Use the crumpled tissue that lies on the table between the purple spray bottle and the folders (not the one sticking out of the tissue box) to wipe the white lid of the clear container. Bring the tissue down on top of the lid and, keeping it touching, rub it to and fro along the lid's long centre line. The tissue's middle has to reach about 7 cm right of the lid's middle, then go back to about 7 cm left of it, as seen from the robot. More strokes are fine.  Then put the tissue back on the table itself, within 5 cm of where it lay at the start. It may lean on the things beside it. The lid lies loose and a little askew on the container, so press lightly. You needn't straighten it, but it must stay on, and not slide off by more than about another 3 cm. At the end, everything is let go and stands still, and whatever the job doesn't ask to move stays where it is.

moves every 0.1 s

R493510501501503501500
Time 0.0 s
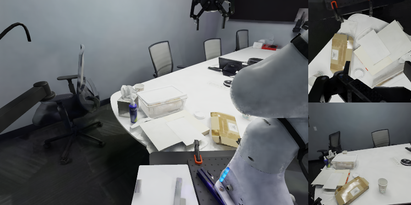C531 R553519415506599484402508515089e570454308

R486519503502505502500
R477530504503508503500
R471537504504510503500
R468540504504511503500
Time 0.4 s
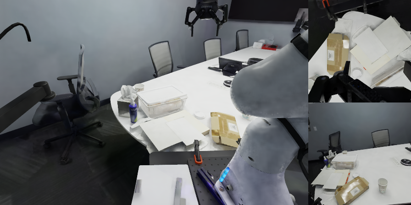C531 R547527417503599487403506522089e569454308

R468541504505512504494
R468541504505512504494
R469540503505513504495
R477529501503510503500
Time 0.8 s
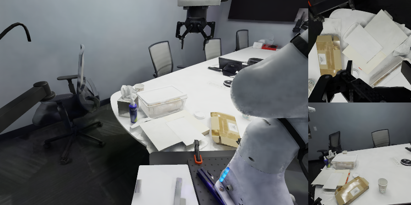C531 R538539419500600491405503532083e569454309

R477529501503510504500
R475530503504511504500
R471536504505512504500
R477528502503509503500
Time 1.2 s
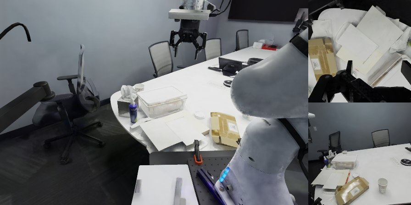C531 R532548420496600495408499540082e568453310

R476530502503509504495
R474531504504510504495
R471536504504512504500
R477528502503509503500
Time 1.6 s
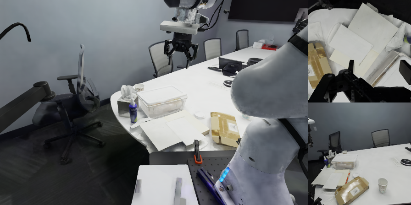C531 R525558421494600500412495548077e566453314

R476530502503509504500
R475531504503510504500
R472535504504512505500
R477528502503510504500
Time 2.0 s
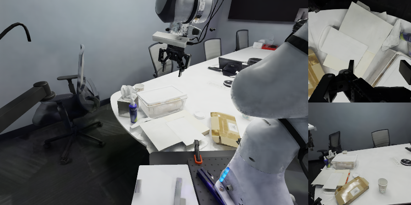C531 R518567423491600504417490555077e565453319

R476530502503510504494
R475531503503510504494
R471536504504511504500
R477529502502509503500
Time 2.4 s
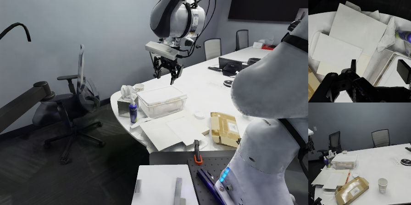C531 R511576424488599509422485561071e563453325

R477530503502509503500
R477532506503510503500
R475536508504511503500
R481530505503509502500
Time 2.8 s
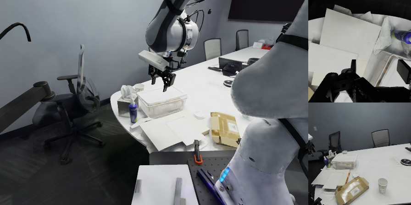C531 R503585425486598513429481568071e561454335

R480532505503509502495
R479533507504510503495
R475537508504511503500
R480530506503509503500
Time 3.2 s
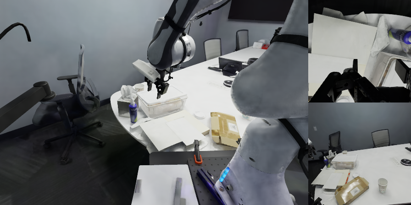C531 R498595426486597519435477573066e559457346

R478532507502510504500
R476533511503511504500
R472537512504513504500
R477530510503510503500
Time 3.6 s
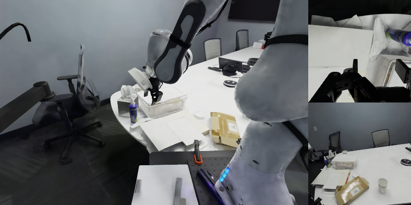C531 R492604427485596524444472578066e555461356

R476533510504511504494
R475534513505512504494
R474538514506514504495
R478530511504510503500
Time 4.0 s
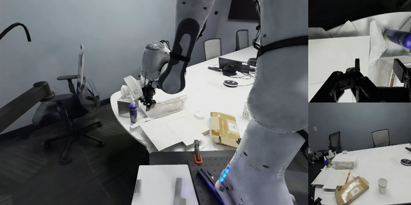C531 R486614429484594529455467583060e543468361

R477533513504507502500
R477535515503505502500e444534500
R477539517503505502500
R477543517503504501500
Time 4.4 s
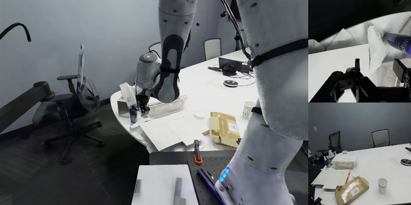C531 R480623431485593532461464585060e528476361

R479542517
R482537518
R485530517
R488522515
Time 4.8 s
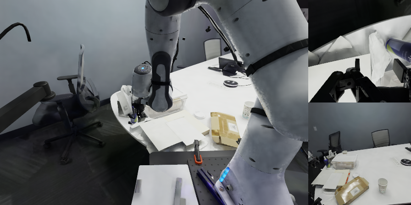C531 R475634433486593533461464585060e518486363

R490517513
R492514511
R493512509
R494511508
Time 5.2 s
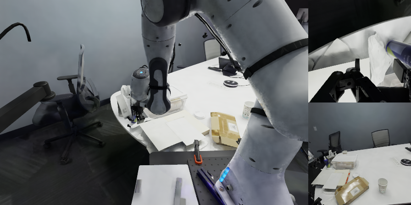C531 R474639435486593534461463584060e516491365

R494510507
R494510507
R494510507
R495507505
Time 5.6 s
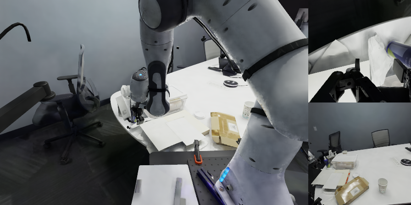C531 R473641437486593534460463584060e514493366

R496505504
R496503503
R497501503
R497500503
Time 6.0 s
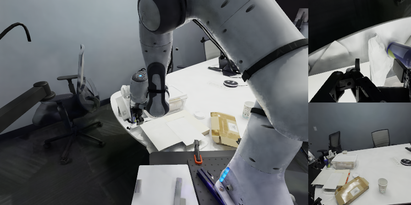C531 R472642437486593534461463584060e514495366

R497500503
R498500502
hold
hold
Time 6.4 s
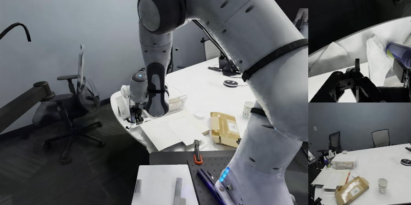C531 R472642438485593535462462585060e514495366

hold
hold
hold
hold
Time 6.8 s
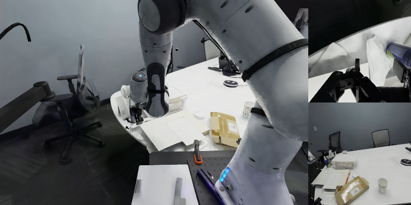C531 R472642438485593534463462585060e514495366

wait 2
R498510503
R495520507
R493533512
R491541515
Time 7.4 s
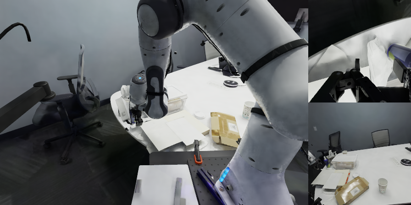C531 R471647439485593534463463585060e513499368

R492534513
R492530512
R492526512
R493523511
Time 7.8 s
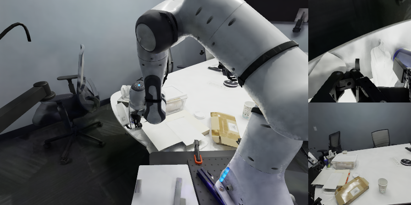C531 R469656442485593534463463585060e511508372

R494521511
R496515508
R496514507
R496512506
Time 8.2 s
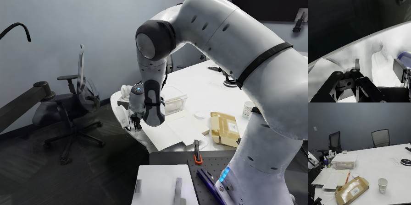C531 R468661444485593534463463585060e510513373

R496511506
R497508505
R499505504
R500503502
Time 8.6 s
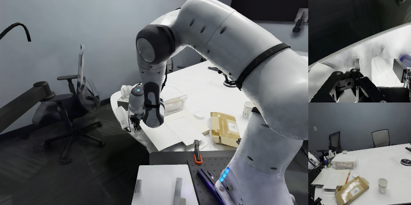C531 R468663445484593534463463585060e510515374

R501501500500500499489
R501501497500500499489
R502501496500500499482
R503501494500500499490
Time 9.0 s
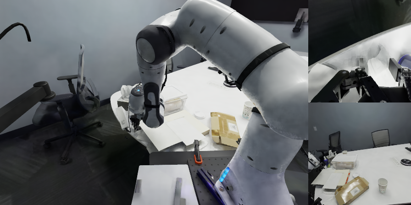C531 R468663445484593534463463585043e510516374

R504501493500500499481
R505501491500500499489
R505501492500500499464
R504500493501500499470
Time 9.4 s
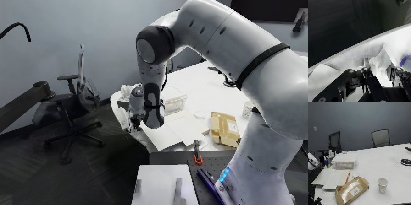C531 R468664444484593533463463585030e510516374

R504499494501500498470
R504499495501500498470
R504498496
R505498497
